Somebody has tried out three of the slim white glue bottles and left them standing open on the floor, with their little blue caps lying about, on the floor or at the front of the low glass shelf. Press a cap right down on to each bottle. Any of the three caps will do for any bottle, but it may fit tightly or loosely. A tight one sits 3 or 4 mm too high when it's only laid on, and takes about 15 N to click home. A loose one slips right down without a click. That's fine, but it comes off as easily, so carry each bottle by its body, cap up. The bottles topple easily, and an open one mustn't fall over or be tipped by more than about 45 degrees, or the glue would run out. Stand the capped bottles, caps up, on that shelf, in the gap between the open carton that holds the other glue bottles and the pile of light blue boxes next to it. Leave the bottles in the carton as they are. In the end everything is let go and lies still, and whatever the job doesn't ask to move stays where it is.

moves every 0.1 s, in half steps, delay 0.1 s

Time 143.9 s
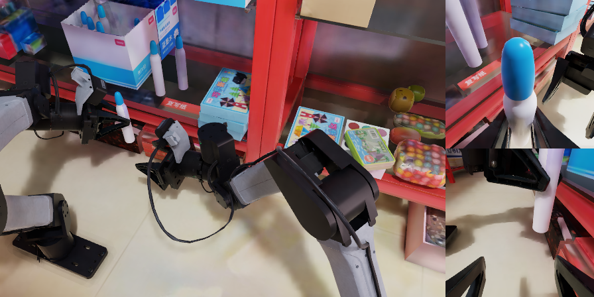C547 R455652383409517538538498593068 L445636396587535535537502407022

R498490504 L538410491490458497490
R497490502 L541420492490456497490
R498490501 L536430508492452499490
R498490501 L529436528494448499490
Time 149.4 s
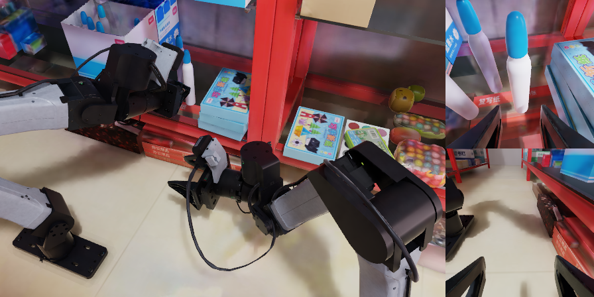C547 R474649369409516539539496592068 L474623406543543579587502451039

R506510485 L482426469509498486500
R506510485 L484416475511498482500
R506510485 L488420481511498482500
R506510485 L491424484510498483500
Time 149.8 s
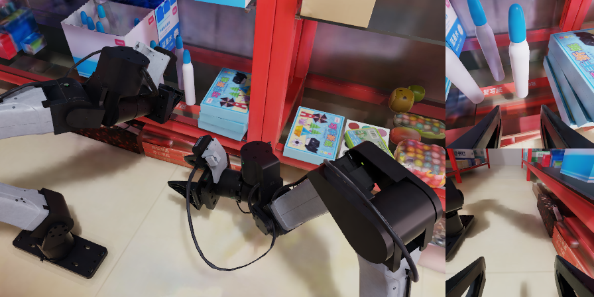C547 R474649369409516539539497592068 L470622401543544579587504451039

R506508488 L493424488510498483500
R504504492 L493424488510498483500
L493422488511498482500
L493424488511498482500
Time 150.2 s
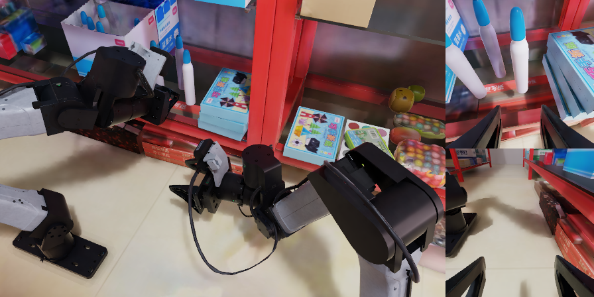C547 R475650367409516538538497592068 L469620398542544579587504451039

L493426488510498483500
L494428492510498483500
L498430497508498481500
L499434498510498483500
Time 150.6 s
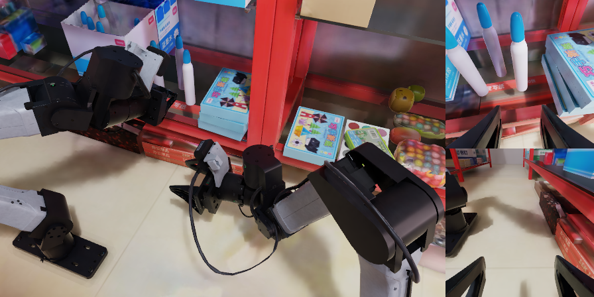C547 R475650367409516538538497593068 L468619397542544579587504451039

L500436500510500483500
L500438500510500483500
L500438500508500484500
L500438500508500484500
L500438500510500483500
L500438500510500483500
L500440500508500484500
L500440500508500484500
L500440500508500484500
L500440500508500484500
L500440500508500484500
L500440500508500484500
L500440500508500484500
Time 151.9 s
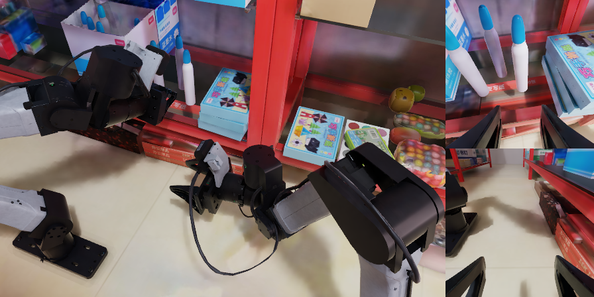C547 R475650367409516538538497593068 L468618397542543580588504452039

L499450498506500485500
L499468498506500491500
L500486500
L501492502
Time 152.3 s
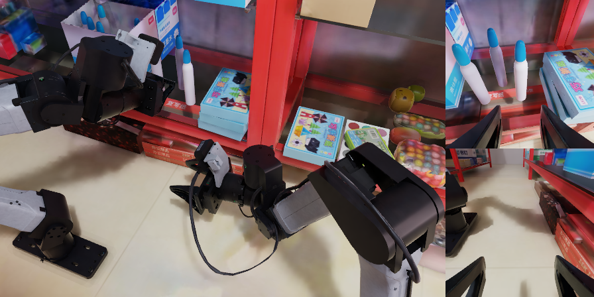C547 R475650367409516538538497593068 L468612396544538581588500452039

L503494500
L503492500
L503492500
L503494500
L503494500
L503494500
L503494500
L503494500
L502496499
hold
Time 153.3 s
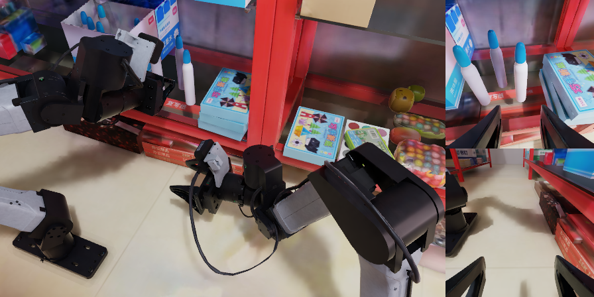C547 R475650367409516538538497593068 L468611397544538581588500452039

hold
hold
hold
hold
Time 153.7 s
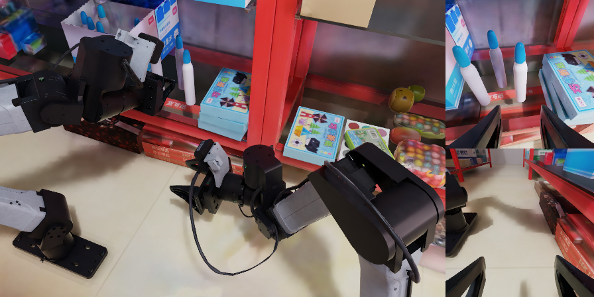C547 R475650367409516538538497593068 L468611396544537581588500452039

hold
hold
hold
hold
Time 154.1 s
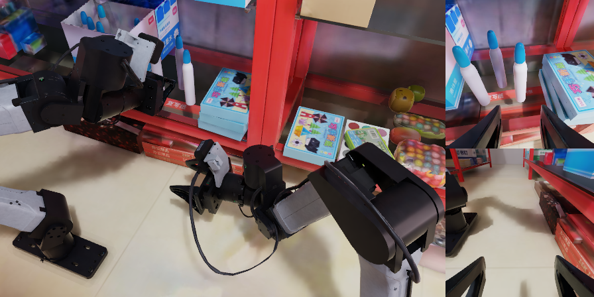C547 R475650367409516538538497593068 L468611396544537581588500452039

done
